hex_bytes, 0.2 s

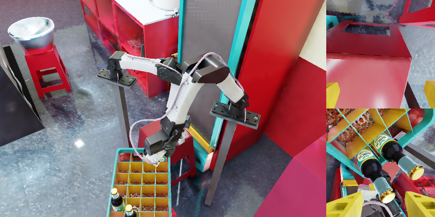R -15 905 639, -26 89 37, -78 -42 46, 44. L 51 1158 878, 1 100 -7, -77 -4 -64, 90. Camera 817, 0 72 70, 100 0 0

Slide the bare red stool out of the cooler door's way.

7C28597FB7CF7EF8608487FF7748D681285383C0A5
